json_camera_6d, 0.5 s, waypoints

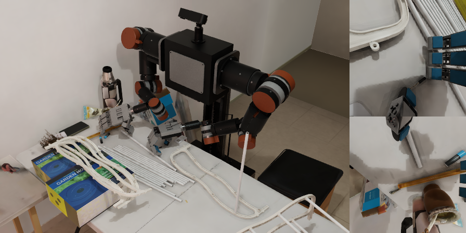R -307 75 2250, 25 34 91, 90 26 -34, 140, tips -101 -35 149, -163 -199 128, -134 -218 126, -104 -235 124. L -71 169 2168, 3 89 45, -73 32 -60, 42, tips -102 63 137, -100 117 136, -74 134 135, -45 145 129. Camera 1380, 0 -83 -56
{"right": {"position": [-0.307, 0.075, 2.250], "rotation": [0.355, -0.902, 0.245, 0.902, 0.262, -0.343], "gripper": 0.140, "thumb": [-0.101, -0.035, 0.149], "index": [-0.163, -0.199, 0.128], "middle": [-0.134, -0.218, 0.126], "ring": [-0.104, -0.235, 0.124]}, "left": {"position": [-0.071, 0.169, 2.168], "rotation": [0.680, 0.312, -0.664, -0.733, 0.320, -0.600], "gripper": 0.042, "thumb": [-0.102, 0.063, 0.137], "index": [-0.100, 0.117, 0.136], "middle": [-0.074, 0.134, 0.135], "ring": [-0.045, 0.145, 0.129]}}

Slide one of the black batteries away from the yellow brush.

{"right": {"position": [-0.306, 0.082, 2.251], "rotation": [0.359, -0.900, 0.246, 0.893, 0.254, -0.371], "gripper": 0.142, "thumb": [-0.101, -0.035, 0.149], "index": [-0.164, -0.201, 0.127], "middle": [-0.134, -0.217, 0.126], "ring": [-0.104, -0.235, 0.124]}, "left": {"position": [-0.071, 0.169, 2.168], "rotation": [0.683, 0.302, -0.665, -0.730, 0.324, -0.603], "gripper": 0.044, "thumb": [-0.101, 0.062, 0.137], "index": [-0.101, 0.118, 0.136], "middle": [-0.074, 0.133, 0.134], "ring": [-0.045, 0.145, 0.129]}}
